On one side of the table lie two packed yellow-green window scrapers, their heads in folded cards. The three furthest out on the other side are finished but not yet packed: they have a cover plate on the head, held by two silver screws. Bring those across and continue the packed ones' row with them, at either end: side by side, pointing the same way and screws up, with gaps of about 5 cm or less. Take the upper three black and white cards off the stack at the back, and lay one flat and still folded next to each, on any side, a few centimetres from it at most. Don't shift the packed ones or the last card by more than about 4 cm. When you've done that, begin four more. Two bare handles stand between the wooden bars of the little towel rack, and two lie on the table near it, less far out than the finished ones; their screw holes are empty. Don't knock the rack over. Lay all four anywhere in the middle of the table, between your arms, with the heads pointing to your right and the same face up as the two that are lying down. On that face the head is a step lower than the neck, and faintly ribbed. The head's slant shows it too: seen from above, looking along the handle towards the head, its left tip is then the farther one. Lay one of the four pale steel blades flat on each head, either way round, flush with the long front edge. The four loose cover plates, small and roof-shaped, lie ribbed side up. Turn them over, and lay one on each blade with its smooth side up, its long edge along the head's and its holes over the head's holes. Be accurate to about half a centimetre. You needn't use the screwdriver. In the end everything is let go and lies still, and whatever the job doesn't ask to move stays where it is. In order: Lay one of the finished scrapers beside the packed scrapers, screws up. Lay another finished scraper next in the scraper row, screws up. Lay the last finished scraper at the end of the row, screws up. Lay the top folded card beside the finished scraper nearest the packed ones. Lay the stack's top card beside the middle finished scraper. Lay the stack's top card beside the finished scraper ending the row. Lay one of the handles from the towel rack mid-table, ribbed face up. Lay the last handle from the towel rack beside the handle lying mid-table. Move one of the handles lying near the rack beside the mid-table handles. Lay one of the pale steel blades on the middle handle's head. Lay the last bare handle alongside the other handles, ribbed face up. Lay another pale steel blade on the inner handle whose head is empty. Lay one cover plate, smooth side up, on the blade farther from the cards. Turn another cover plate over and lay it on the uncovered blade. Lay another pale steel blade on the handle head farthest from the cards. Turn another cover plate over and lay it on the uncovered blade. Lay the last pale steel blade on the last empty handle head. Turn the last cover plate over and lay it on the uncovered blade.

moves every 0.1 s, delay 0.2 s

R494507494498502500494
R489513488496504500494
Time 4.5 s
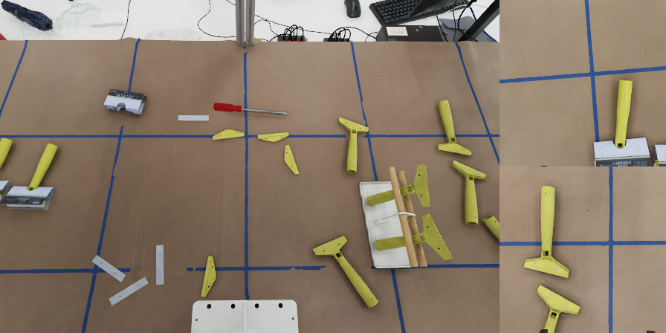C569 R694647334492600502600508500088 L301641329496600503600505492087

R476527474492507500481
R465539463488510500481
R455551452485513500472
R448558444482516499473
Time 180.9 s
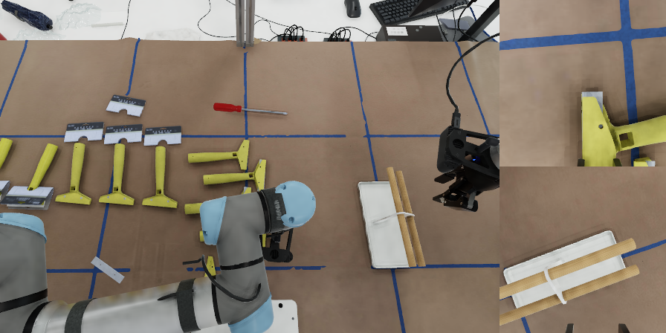C569 R610649297500600500534500594045 L512692285487599506401487510028

L499481498
L491466496500496500500
L482455495500492499500
L456460492501485498500
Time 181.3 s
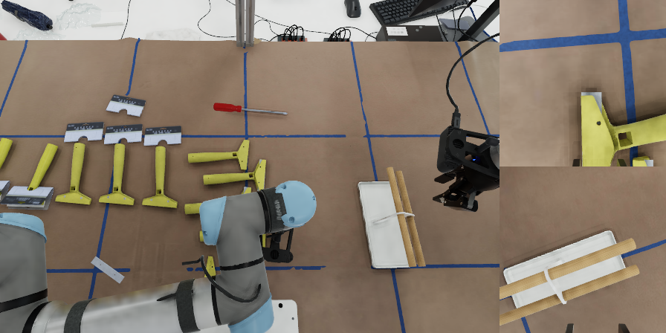C569 R610649297500600500534500594045 L512689285487599506401487511034

L434468488501479497500
L414479484501475496500
L401487481501472496500
L394493480501470496505
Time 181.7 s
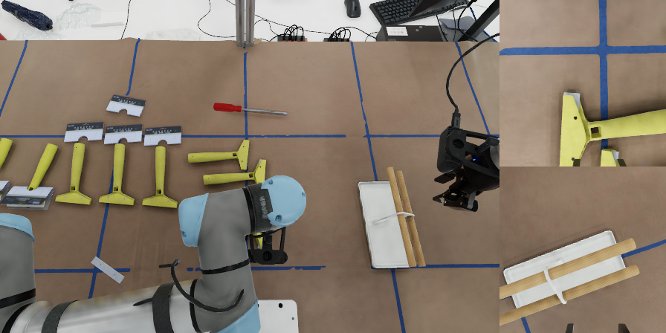C569 R610649297500600500534500594045 L504681283488599506401488500034

L391495479501469496505
L390497479501469495506
L389497479501469495506
L389497479500469495500
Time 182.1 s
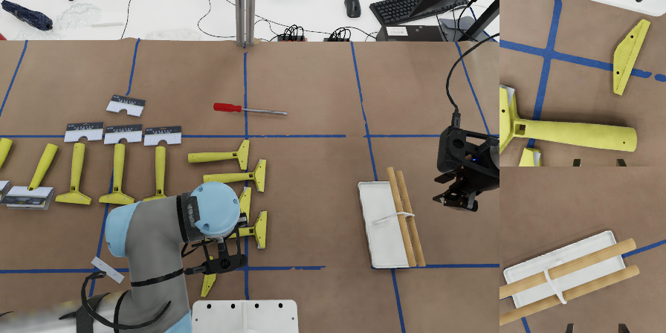C569 R610649297500600500534500594045 L480678279491599504403492476036

L389497478500469496500
L389497478500469496500
L389498478500469496500
L389501478499469496500
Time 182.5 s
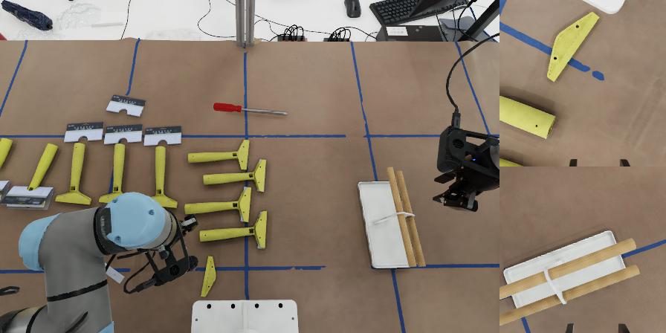C569 R610649297500600500534500594045 L453678273494600503412496452040

L390503479499469496500
L393508479499470496500
L397512480499471497500
L413513483499475497500
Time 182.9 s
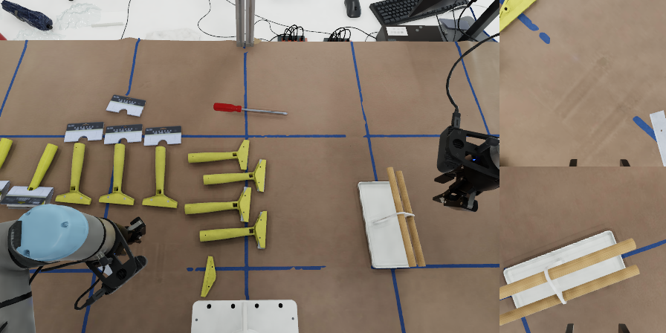C569 R610649297500600500534500594045 L424679268497600501430499429040

L427514485499479498500
L449511490499486499500
L467508493499491499500
L481505496499495500500
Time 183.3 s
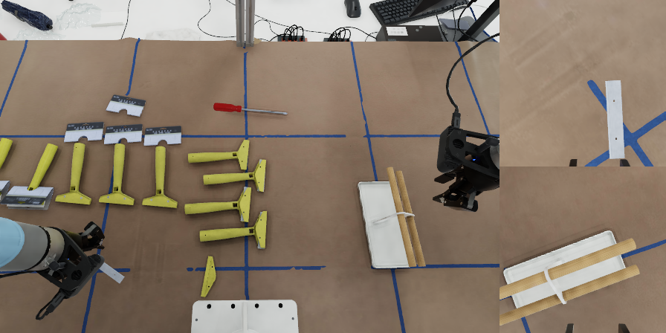C569 R610649297500600500534500594045 L404681264500600500445500416040

L490503498
L494502499
L496502499
L496502499
